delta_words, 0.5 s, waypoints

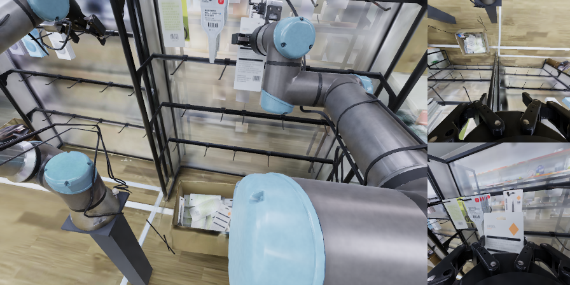R 119 295 750, -13 39 91, 99 14 8, 84. L -403 308 786, 6 88 47, -99 -1 14, 87. Camera 1453, 0 70 71, 100 0 0

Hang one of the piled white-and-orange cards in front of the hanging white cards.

R right 16 up 52 away 39 tipaway 1 ccw 1 tipleft 1 close 10 L open 1
